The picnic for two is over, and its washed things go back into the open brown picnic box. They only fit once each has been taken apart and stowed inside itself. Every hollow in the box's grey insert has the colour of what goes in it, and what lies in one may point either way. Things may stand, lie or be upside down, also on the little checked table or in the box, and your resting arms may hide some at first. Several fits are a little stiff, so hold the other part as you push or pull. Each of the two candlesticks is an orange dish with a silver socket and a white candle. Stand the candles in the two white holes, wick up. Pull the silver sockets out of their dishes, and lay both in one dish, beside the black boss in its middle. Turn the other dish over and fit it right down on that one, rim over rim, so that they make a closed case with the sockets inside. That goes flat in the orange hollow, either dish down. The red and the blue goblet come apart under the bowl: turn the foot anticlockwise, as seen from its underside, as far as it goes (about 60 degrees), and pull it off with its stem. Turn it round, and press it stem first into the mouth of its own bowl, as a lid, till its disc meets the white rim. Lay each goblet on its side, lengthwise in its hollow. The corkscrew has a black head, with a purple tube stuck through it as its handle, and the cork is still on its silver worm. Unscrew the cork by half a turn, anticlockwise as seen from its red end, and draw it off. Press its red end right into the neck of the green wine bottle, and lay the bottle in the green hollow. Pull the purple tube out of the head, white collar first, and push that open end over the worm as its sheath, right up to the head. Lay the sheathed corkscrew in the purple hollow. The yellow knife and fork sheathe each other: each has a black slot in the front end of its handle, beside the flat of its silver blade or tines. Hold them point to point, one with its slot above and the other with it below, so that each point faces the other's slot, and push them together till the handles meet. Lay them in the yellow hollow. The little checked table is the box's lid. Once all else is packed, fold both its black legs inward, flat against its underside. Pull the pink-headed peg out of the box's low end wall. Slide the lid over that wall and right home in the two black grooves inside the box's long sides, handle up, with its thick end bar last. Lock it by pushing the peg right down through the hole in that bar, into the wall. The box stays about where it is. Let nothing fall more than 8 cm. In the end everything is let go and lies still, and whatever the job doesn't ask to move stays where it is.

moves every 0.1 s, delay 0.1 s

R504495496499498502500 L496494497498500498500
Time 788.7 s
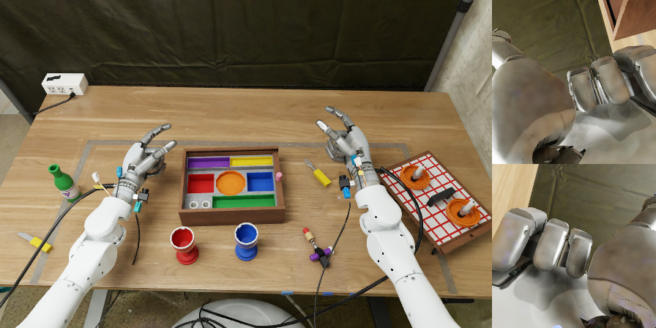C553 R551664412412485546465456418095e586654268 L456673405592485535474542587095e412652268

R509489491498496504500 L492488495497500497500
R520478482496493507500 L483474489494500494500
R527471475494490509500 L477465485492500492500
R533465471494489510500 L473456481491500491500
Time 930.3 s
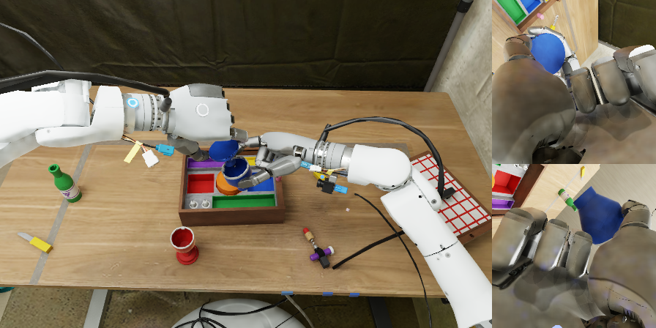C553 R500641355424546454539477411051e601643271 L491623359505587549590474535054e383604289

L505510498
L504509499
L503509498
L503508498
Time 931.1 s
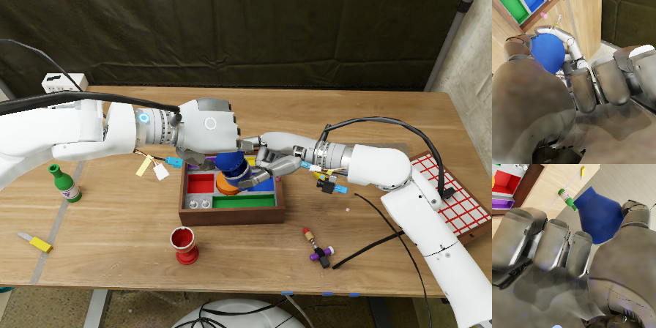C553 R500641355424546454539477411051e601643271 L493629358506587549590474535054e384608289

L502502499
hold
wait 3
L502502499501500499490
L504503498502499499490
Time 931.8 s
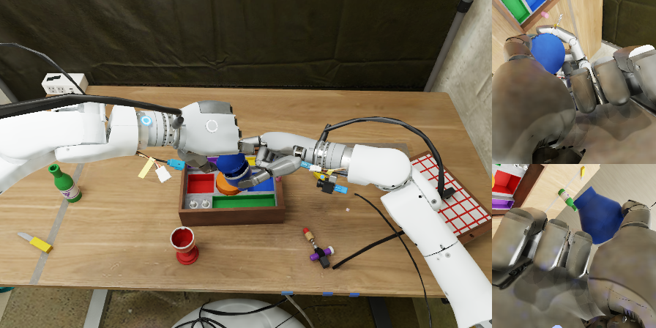C553 R500641355424546454539477411051e601643271 L494630358506587549590474535054e384609288

L503504497
L500503498
L499503500
L499503501
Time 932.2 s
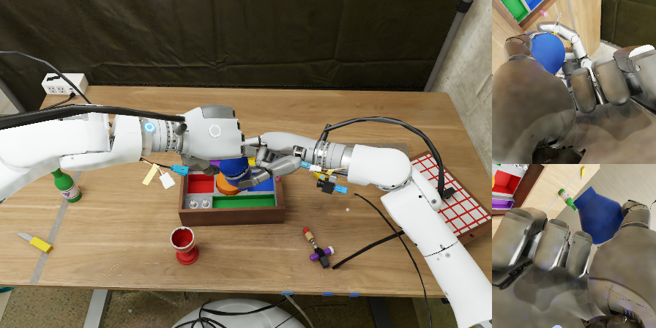C553 R500641355424546454539477411051e601643271 L495631357506586550589473535054e384610287

L500503500
L501504500
L502505499
L502506499
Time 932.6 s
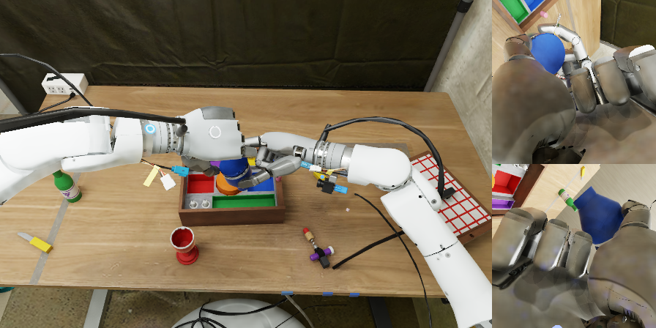C553 R500641355424546454539477411051e601643271 L495632358506586551589473536054e384610287

L501507499
L501507499
R499498500 L501505498
R499498500 L500504498
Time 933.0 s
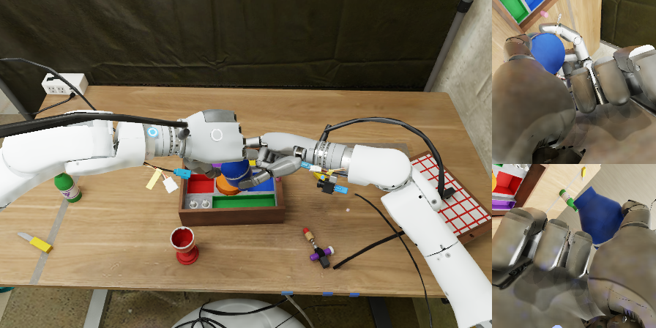C553 R500642355424547455539477411051e601643271 L495633358506586551589472536054e384611287

R499498500 L500503498
R499498500 L500503498
R499498500 L500503498
R499498500 L500503498
R499498500 L500503498
L500500500
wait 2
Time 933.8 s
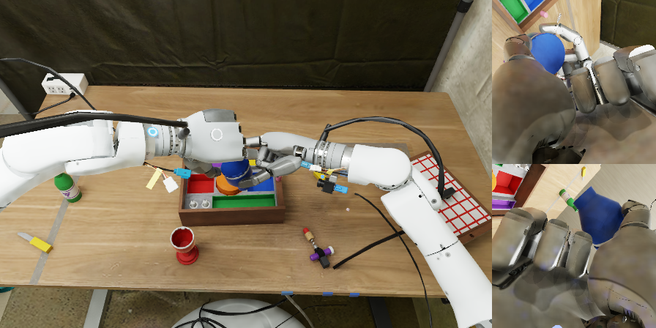C553 R500642355424547454539477411051e601643271 L495633358506586551589472536054e384611287

hold
hold
L500502499500500500522
L500502499500500500522
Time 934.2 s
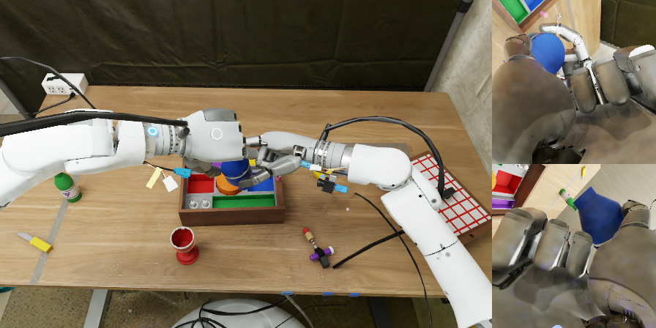C553 R500641355424546455539477411051e600643271 L495633358506586551589472536054e384611287

L500502499500500500518
R501504501
R501504501
R501503501
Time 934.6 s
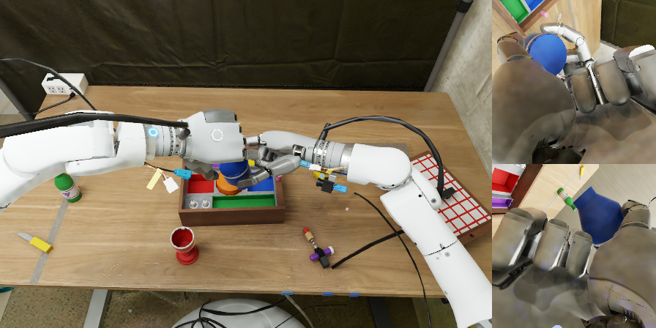C553 R499641355424546454540478411051e600643271 L496634357506586551589472536068e384611287

R501503500
R501502500 L500496498
R501502500 L499491496
R501502501 L498484492
R501504502501500498490 L497479491
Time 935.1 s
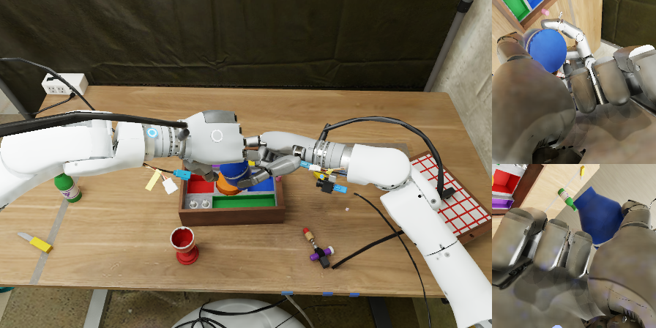C553 R499641355424546454539477411051e600643271 L496632356506586550589473536068e384610287

R502509506503501494490 L492481493
R503512510505502491490 L487485496
R504514513507503489490 L475490499
R504516513508503487490 L466494500
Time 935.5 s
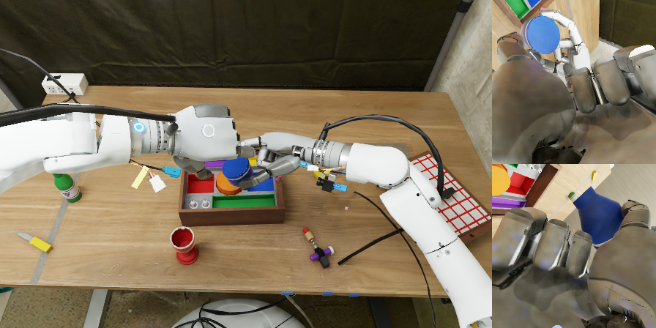C553 R501646358428555459535478409051e601642272 L492626353507586551589472535068e381606284

R503513510506502490490 L467497502
R502510509505502491490 L466498503e491493478
R503512510506503490490 L464497501e492495477
R503512511507502490490 L460496502
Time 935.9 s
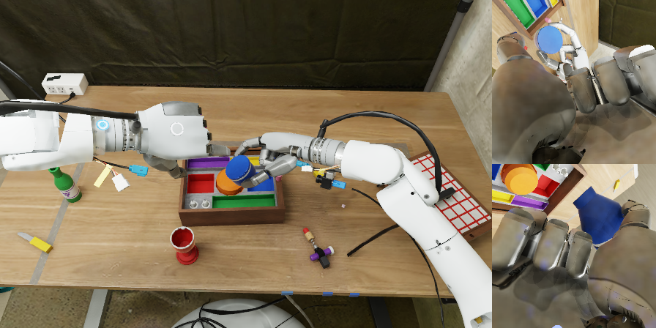C553 R502652363435569467528480406051e603640274 L480624352507586551590472534068e376600275

R501507506504501494490 L473498502
R501509508504502493490 L472499502e498505488
R503513511506503490490 L468497500e500515489
R502513510506502490490 L466494502
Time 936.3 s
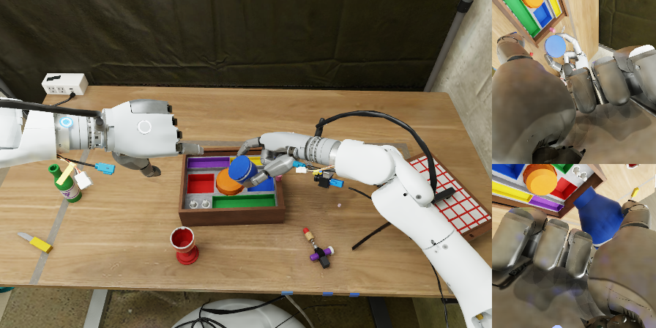C553 R504658366443578474522484404051e603639276 L468623352506586551590473535068e374598268

R503515512507502488490 L472495502
R504519516508504485490 L477497501e503519498
R504521517509504484490 L486498501e505522503
R502520515509503484490 L496497502
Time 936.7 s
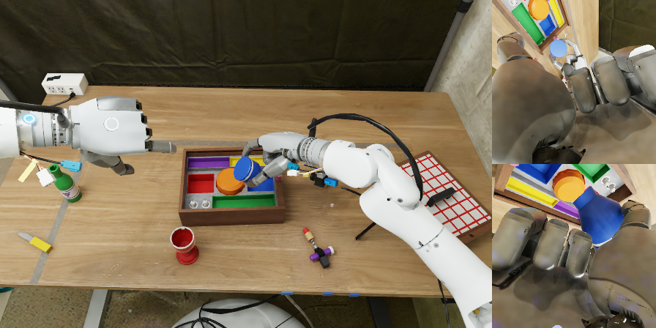C553 R506666373458590485514490401051e603638279 L458622352505586551590474535068e374602265

R502521516509503484490 L500496502
R500521515509503484490 L500498501
R500521515509503485490 Le504511504
R500522515508503485490 Le504513505
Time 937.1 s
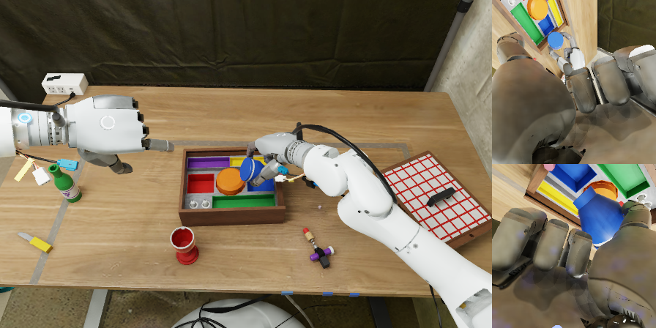C553 R509675380480598500507501400051e600638283 L457621353506586551589473536068e375605266

R501523516508504484490 L501497501
R500523516508504484490
R499523515508503485490
R500522514508503486490
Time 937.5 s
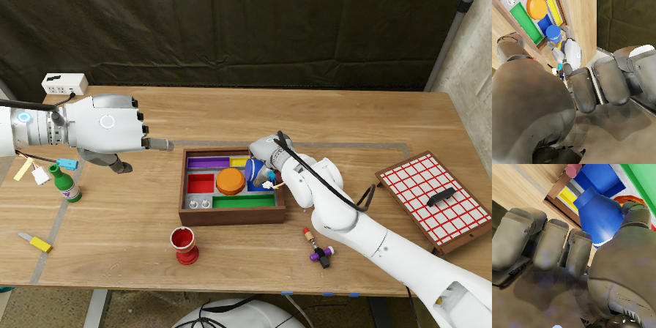C553 R511684387503599513502513401051e593640287 L457621353506586551589472535068e376607267

R499515509505502491490
R498512506503502493490
R501510508504502493490 Le503507502
R499510508504501494490 Le503507502
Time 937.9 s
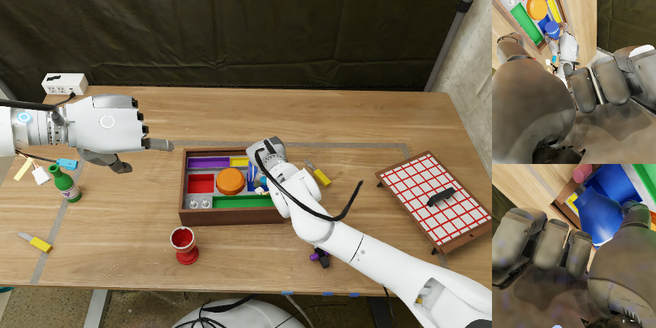C553 R512691391518596520501520402051e588643289 L457621353506586551589473536068e376608267

R498507504502501496490
R499505503
R499505503501500499490
R500506503501500498490
